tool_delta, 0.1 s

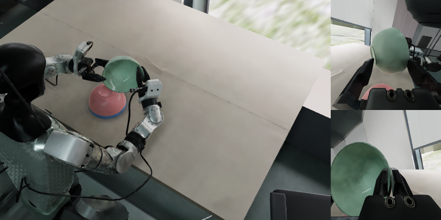R -84 851 810, -26 -39 88, 90 23 37, 7. L -188 845 797, 94 -9 -33, -34 -18 -92, 71. Camera 1022, 0 80 61, 100 0 0

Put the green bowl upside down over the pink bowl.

R502499498500500500528 L500503501498501500459
